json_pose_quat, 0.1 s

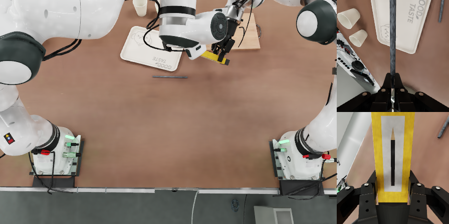R 385 -183 117, -83 30 -48, 56 44 -70, 45. L 375 60 288, 50 46 -73, -87 23 -44, 7. Camera -222 21 1028, 35 2 -94, 2 -100 -1
{"right": {"position": [0.385, -0.183, 0.117], "rotation": [0.491, -0.509, -0.692, 0.145], "gripper": 0.045}, "left": {"position": [0.375, 0.060, 0.288], "rotation": [0.366, -0.619, 0.694, 0.007], "gripper": 0.007}}

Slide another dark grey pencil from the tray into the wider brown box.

{"right": {"position": [0.385, -0.187, 0.112], "rotation": [0.487, -0.509, -0.694, 0.147], "gripper": 0.005}, "left": {"position": [0.371, 0.064, 0.288], "rotation": [0.364, -0.616, 0.698, 0.016], "gripper": 0.000}}
